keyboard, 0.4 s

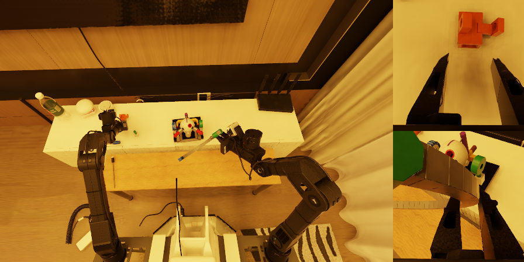R 93 755 360, -63 38 67, 77 20 61, 17. L -426 939 524, -10 70 70, 99 0 15, 42. Camera 982, 0 89 45, 100 0 0

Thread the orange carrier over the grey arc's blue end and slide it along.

R> a11 r8 s2 i1 j2 x17
